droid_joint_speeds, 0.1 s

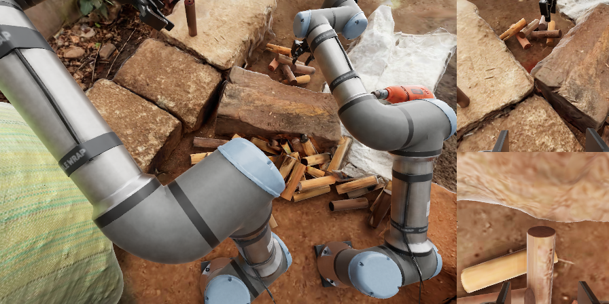R joints -85 -149 -38 -92 99 -170, 817 -227 84, -16 14 -98, 10 99 13, 60. L joints -59 -119 -43 -117 56 104, 699 295 454, 19 -54 -82, -94 -33 0, 67. Camera 190 234 924, 29 -11 -95, -12 -99 7

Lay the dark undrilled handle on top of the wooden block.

[0.03, -0.03, -0.35, 0.38, 0.01, 0.03, 0.32, 0.00, 0.00, 0.00, 0.00, 0.00, 0.00, 0.23]
